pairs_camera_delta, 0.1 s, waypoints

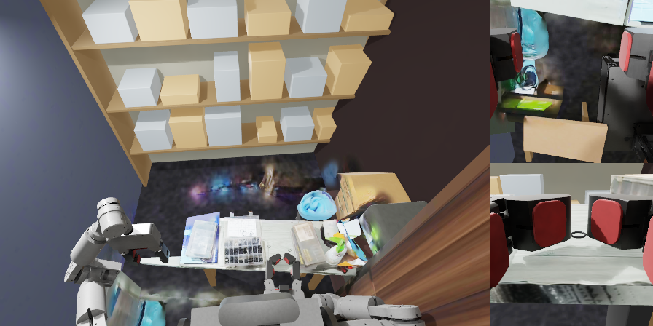R 174 446 1237, 3 -74 68, 100 2 -2, 2. L -416 428 1116, 1 65 76, 100 -3 1, 106. Camera 1266, -2 -65 -76

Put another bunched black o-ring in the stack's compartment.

R: position x=-1 y=-17 z=-21 rotation rx=+0.9 ry=+0.5 rz=-0.1 grip=-1 | L: position x=+0 y=+0 z=+0 rotation rx=+0.0 ry=+0.1 rz=+0.0
